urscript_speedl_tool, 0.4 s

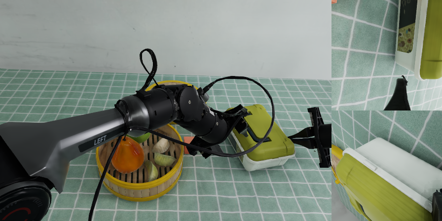R 342 473 420, -59 66 46, 16 65 -74, 0. L 157 410 357, 63 73 27, 70 -68 21, 61. Camera 530, 2 67 74, 100 -2 0

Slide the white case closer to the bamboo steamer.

speedl(in_tool([0.000, 0.000, -0.001, 0.00, -0.02, 0.00]), a=5) # right
rq_move(255) # right
speedl(in_tool([-0.008, 0.008, 0.033, -0.01, -0.02, -0.15]), a=5) # left
rq_move(101) # left
